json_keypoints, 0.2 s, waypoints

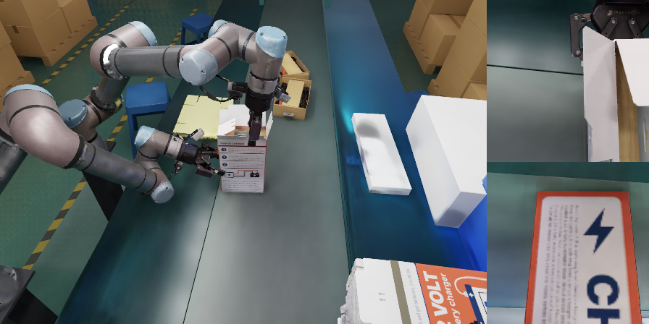R 607 210 111, 90 8 -42, -9 100 0, 69. L 712 148 324, -13 -2 -99, -11 99 0, 87. Camera 789 -594 961, -10 70 -71, 99 14 0
{"right": {"points": [498.6, 201.1, 161.8, 610.6, 166.0, 110.9, 603.0, 254.8, 110.9]}, "left": {"points": [727.6, 149.8, 442.7, 706.0, 201.3, 323.7, 717.7, 94.6, 323.8]}}

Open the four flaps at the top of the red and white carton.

{"right": {"points": [498.5, 201.2, 161.9, 608.9, 186.2, 111.1, 604.7, 234.8, 111.1]}, "left": {"points": [726.9, 168.3, 440.1, 695.3, 219.8, 323.3, 706.9, 112.8, 322.6]}}
